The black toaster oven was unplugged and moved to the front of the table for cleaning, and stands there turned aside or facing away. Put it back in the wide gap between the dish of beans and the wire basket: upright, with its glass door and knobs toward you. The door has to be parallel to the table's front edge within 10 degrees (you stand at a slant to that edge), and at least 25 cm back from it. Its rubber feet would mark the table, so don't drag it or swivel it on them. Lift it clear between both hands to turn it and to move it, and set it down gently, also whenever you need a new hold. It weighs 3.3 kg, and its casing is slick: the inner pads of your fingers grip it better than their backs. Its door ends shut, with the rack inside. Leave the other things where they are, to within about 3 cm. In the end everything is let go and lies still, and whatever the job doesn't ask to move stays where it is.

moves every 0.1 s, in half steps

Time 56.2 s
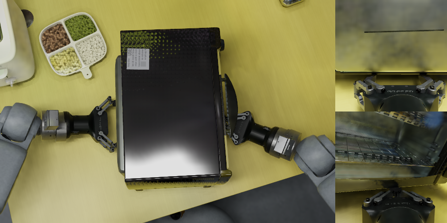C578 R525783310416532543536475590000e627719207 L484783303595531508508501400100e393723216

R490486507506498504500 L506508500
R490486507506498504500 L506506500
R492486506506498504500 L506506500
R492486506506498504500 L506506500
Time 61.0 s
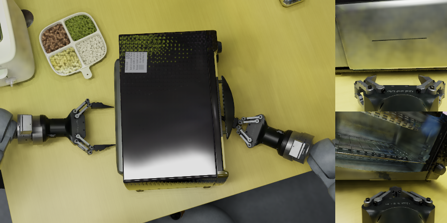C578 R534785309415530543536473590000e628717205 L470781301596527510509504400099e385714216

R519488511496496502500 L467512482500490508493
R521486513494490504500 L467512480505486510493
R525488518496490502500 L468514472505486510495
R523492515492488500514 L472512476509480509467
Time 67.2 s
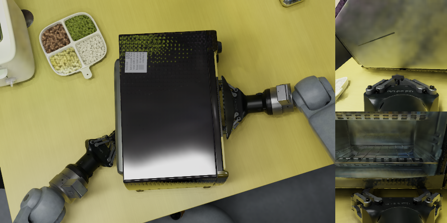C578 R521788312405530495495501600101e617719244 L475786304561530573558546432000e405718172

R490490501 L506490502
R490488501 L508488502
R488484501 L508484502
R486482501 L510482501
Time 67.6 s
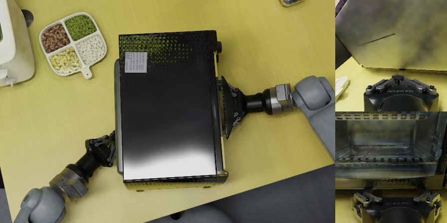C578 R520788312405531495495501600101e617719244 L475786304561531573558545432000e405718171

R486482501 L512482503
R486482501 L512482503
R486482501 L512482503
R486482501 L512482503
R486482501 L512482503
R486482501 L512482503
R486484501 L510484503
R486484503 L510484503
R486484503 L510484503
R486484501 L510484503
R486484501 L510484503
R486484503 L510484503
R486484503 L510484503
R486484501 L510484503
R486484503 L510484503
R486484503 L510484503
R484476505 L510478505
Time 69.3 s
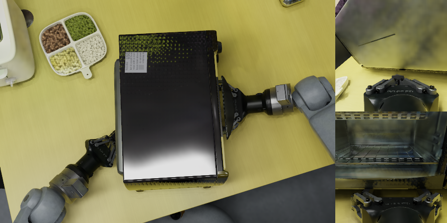C578 R521788312405532495495502600102e618719244 L475786303561532573558545432000e405717171

R482468507 L512470507
R482470507 L512472507
R482472507502498506500 L510474507506500496500
R482472507502498506500 L508478507506500496500
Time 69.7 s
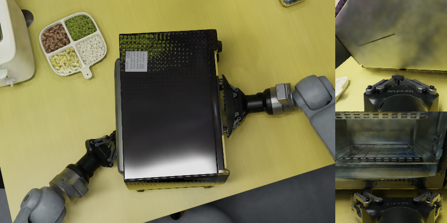C578 R521787312406533495495503600102e618718244 L476785303561532573558545432000e405717171

R482474507504498508500 L508478507506500496500
R482474507504500508500 L509478509504500496500
R482474507504500508500 L509478509
R482474507502500506500 L509478509
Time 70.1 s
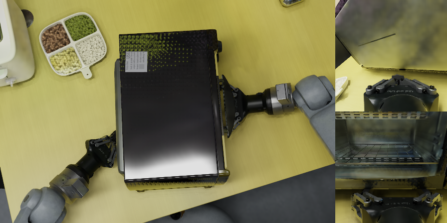C578 R521787312406532495495502600102e618718244 L476785303561532573558545432000e405717171

R482474507502500506500 L509478509506500498500
R482474507504498508500 L509478509506500498500
R482474507504498508500 L509478509506500496500
R482474507502500506500 L509478509506500496500
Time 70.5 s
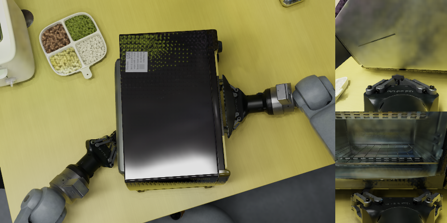C578 R521787312406532495495503600102e618718244 L476785303560532573558545432000e405717171

R480472507502500506500 L509478509506500496500
R480472507504498506500 L508478507504500496500
R482474507504498508500 L508478507
R482474507504498508500 L508478507
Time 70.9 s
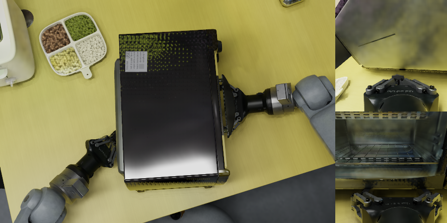C578 R521787312406532495495503600102e618718244 L476785303560532573558545432000e405717171

R482474507504500506500 L509478509506500496500
R480474507504500506500 L509478509506500496500
R480474507502498508500 L509478509506500496500
R482474505502498508500 L509480509
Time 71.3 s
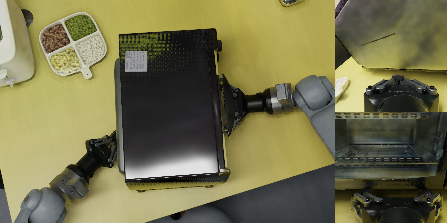C578 R521787312406532495495503600102e618718244 L476785303560532573558545432000e405717171

R482474507504498506500 L509480509
R482474507504500506500 L509480509
R480474507504500506500 L509480509
R480474505502498506500 L509480509
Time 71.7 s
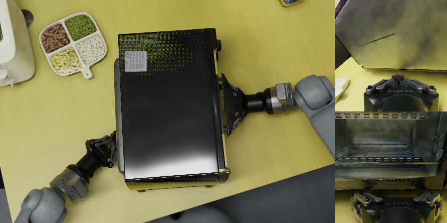C578 R521787312406533495496502600102e618718244 L476785303560532573558545432000e405717171

R482476505502498506500 L509480509
R482476505502498508500 L509480509
R482476505502498508500 L509480509
R482476505504500506500 L509480509
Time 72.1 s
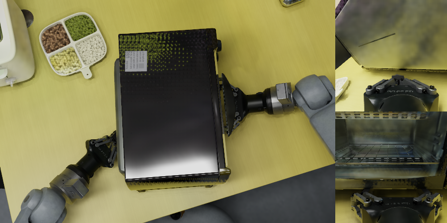C578 R521787312406532495495503600102e618718244 L476785303560532573558545432000e405717170

R482474505504500506500 L509480509
R482474505502498506500 L509480509
R482476505502498508500 L509480509
R482476505502498508500 L509480509
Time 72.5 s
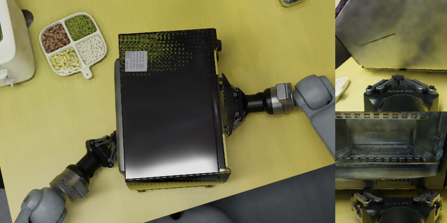C578 R521787312406532495495503600102e618718244 L476785303560532573558545432000e405717170

R480476507502500506500 L509480509
R480474507504500506500 L509480509
R480474507504500506500 L509480509
R482474505502498508500 L508480507
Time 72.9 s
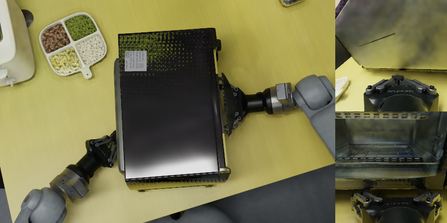C578 R521787312406533495496502600102e618718244 L476785303560532573558545432000e405717170

R482476505502498508500 L508480507
R482476505502498506500 L508480507
R482476507504500506500 L508480507
R482476507504500506500 L508480507
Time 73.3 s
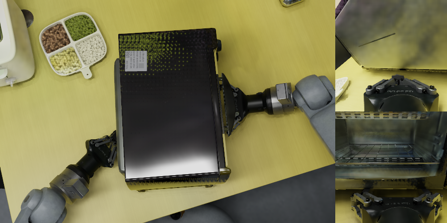C578 R521787312406532495495503600102e618718244 L476785303560532573558545432000e405717170

R482474507504498506500 L508480507
R482474505502498506500 L508480507
R482476505502498506500 L508480507
R482476505502498506500 L508480507
R482476505502498506500 L509480509
R482472507506498508500 L509476509
R480468507510498507500 L509472509
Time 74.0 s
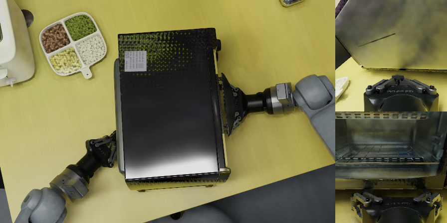C578 R521787312406532495495502600102e618718244 L476785303560532573558545432000e405717170

R480468507508498507500 L509472509
R482470505506498506500 L509472509
R482472505504498506500 L509476509
R482472505504498508500 L509476509
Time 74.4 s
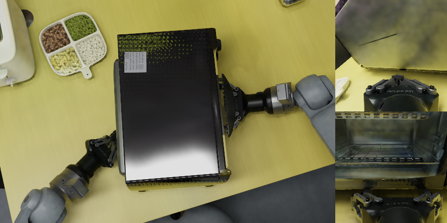C578 R521786312406533495495500600102e619718243 L476784303560532573558545432000e405717170

R482474505504498508500 L509476509
R482474505504498508500 L509476509
R482474505502498506500 L509476509
R482474505502498506500 L509476509
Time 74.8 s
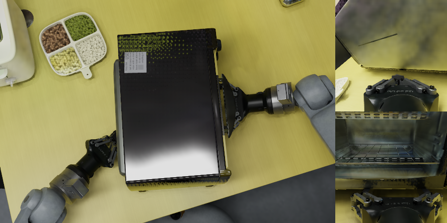C578 R521786312406533495495500600102e619718243 L476784303560532573558545432000e405717170

R482474505502498506500 L509476509
R480474505504498508500 L509476509
R480474505504498508500 L509476509
R480472505504498508500 L509476509
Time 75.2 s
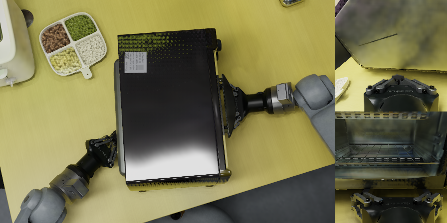C578 R521786312406533495495500600102e619718244 L476784303560532573558545432000e405717170

R480474505504498508500 L509476509
R480474505504498508500 L509476509
R482470505502498506500 L509472509
R482464505502498506500 L509468509
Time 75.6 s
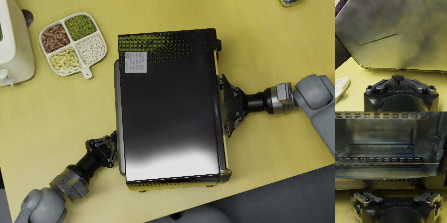C578 R521786312406533495495500600102e618718244 L476784303560532573558545432000e405717170

R480458503504502508500 L505464512506504498500
R476454501506504508500 L501462516506508498500
R474454498504510508500 L497466520504512498500
R474454494504514508500 L495466524506516496500
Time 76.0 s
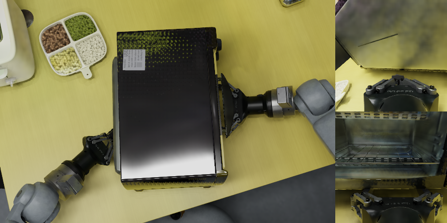C578 R520783312406533501501500600102e622716239 L475781304565532569554544428000e401715174

R471456486504516508500 L492470527506520496500
R467456480504518508500 L486478529504522498500
R469458484504512508500 L489482525504514498500
R469456484504512508500 L491482523504512496500
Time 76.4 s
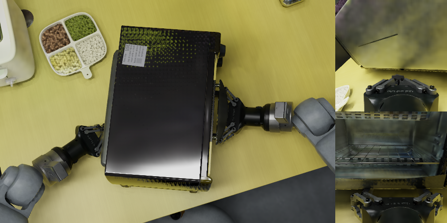C578 R518781309407533513514500599102e628715230 L472781307573532560545543422000e394715183

R467456484504516506500 L493482520502518494500
R467458480504516508500 L491480525502518494500
R466456474506514508500 L491482523500516494500
R466460472504514508500 L491484521498516492500
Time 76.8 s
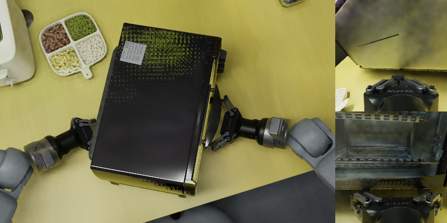C578 R516780306409533525526500596102e631713223 L471781309580532551537540416000e390715191

R464460472504514508500 L491482521498516492500
R464458472504514508500 L493482520498514492500
R464458470504514508500e503502456 L495482518498514492500
R464460470506514508500e499504456 L495482518496514494500
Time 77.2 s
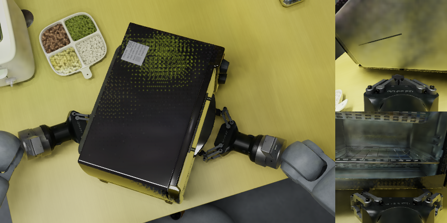C578 R513779301414534538541500591103e633712214 L469781309587532537526533409000e388715201

R468460476506508508500 L495482518500508494500e506512526
R468462476504508508500 L497482518500506494500e511516521
R469462478506512508500 L499484514498510494500
R468464474506512508500 L499480516498512494500
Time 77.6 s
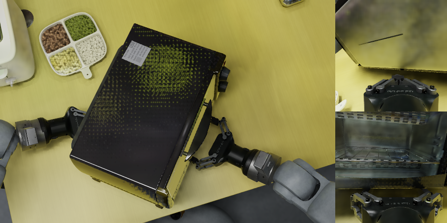C578 R511779297419534547550500586103e633712208 L468781309591532528518530406000e388717207

R468464472504508508500 L497480518500508494500
R468466472504508508500 L497484516502508494500
R468468472506512506500 L499484512502512494500e514518529
R468470468506512506500 L499484512500512496500e516518531
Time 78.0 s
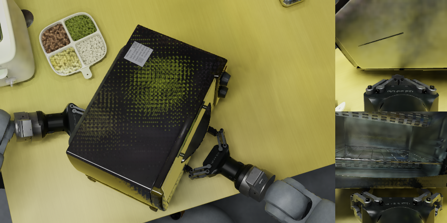C578 R509779291424534555559500581103e633712203 L468781308593532518509528404000e389719213

R468466476504506508500 L501484518502504496500
R469464480506506508500 L503482518502506494500
R469464482508510507500 L505486512502510494500
R469464482506506508500 L503486514502506496500
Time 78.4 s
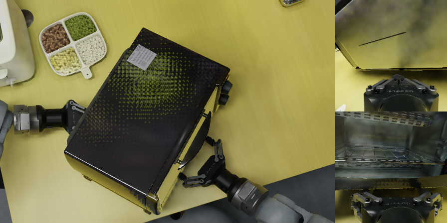C578 R507779287428534561565500576103e631713199 L467781308594532511502528404000e390720218

R471468486504504508500 L505490514502502496500
R475468491506504508500 L507492510502504494500
R476472495506502508500 L507496510e497496518
R478476499506498508500e487512489 L507500510e495494512
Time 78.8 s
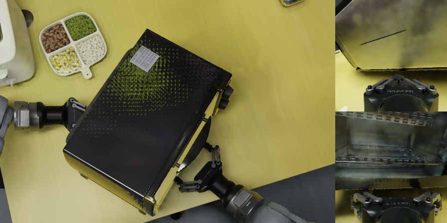C578 R506780285430534563567500574102e630715197 L468781309595530508499529404000e391720221

R480478503506498508500 L502500506
R484480507506500506500 L502500506
R484480507506500506500 L502502506
R487480509506500508500 L502506506
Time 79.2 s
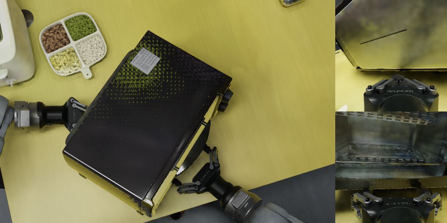C578 R505782284430534562566500575102e628716196 L468782309595530508499529404000e390720221

R489482509506500508500 L502506504
R491486511506500506500 L502508504
R491486511506500506500 L500508502
R491482511506500506500 L498510502e496494504
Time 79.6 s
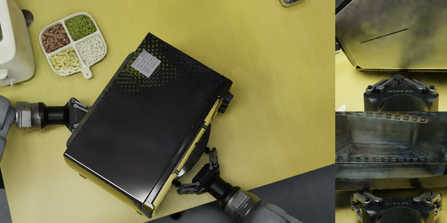C578 R505784284429533562566500575102e628717196 L468783309595529508500529404000e391721222

R491480513506500506500 L496510502e494494504
R489480513506500506500 L492510500
R489478513506500506500 L490510501
R489478513506502506500 L490512501
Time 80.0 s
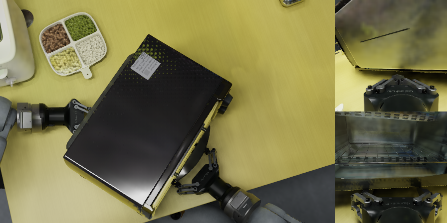C578 R505786284429533562566500575102e627717196 L468784309595529508499529404000e391720222

R491480515506502506500 L492512500
R491480515504502506500 L492514500
R495480514506500506500 L496510500
R495480512506500506500 L496510500
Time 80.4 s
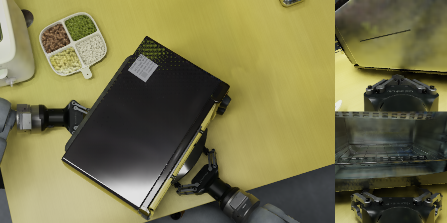C578 R504787283429533562566500575102e627718196 L468786309595529508500529404000e391720222

R495478512506502506500 L496506502
R495478512506502506500 L496504502
R495480512506502506500 L496504502
R495482512504500506500 L496504502
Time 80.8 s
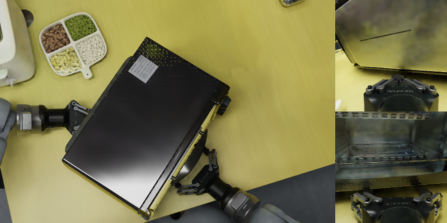C578 R505788283429533562566500575102e626718196 L468786308595529509500529404000e391721222

R497484510504500506500 L496504502
R499488510506500504500 L496504502
R499488510504502504500 L496504500
R498492508 L498502500
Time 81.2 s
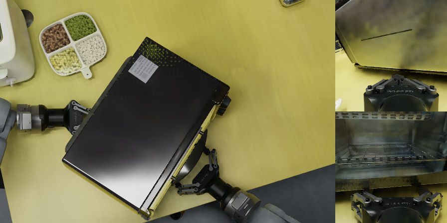C578 R505788284428531562566501575102e626718196 L468786309595528509500529404000e391721223

R500496508
R500496508
R500500506
R500504506
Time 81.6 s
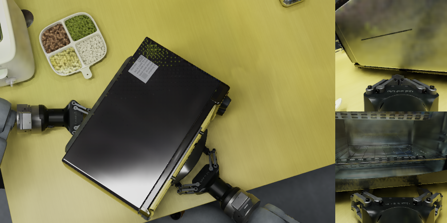C578 R505788284428530563566501575102e626719196 L468786309595529509500529404000e391721223

R502502504
R502502504
R502502504
R502502504
R502502504
R502502504
hold
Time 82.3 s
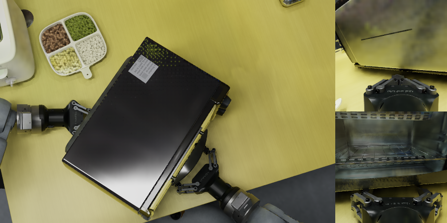C578 R505788285428529563566501575102e626719196 L468786309595529509500529404000e391721222

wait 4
R510500493 L490500503498498500500
R517498487 L482498503496498500500
R521498481 L476498499492496500500
R520502475 L474498498490492501500
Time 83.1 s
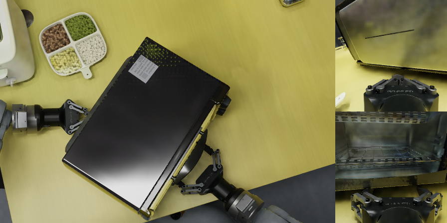C578 R507786283428528564567500575102e628717195 L464786309595529510503525403000e390719222

R519506477 L480498493494494500500
R521506477 L484496493494494500500
R522504475 L482494495492492500500
R524504470 L476494493492490502500
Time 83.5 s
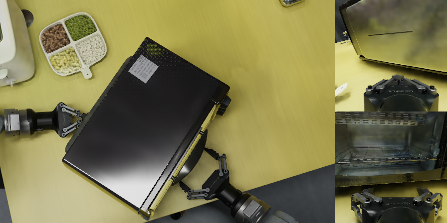C578 R511786280428528564567500575102e630713194 L459785308594531514509519402000e387717219

R517506477 L486496495494494500500
R516506495 L489494491
R520504507 L485492489
R527504512 L479490487
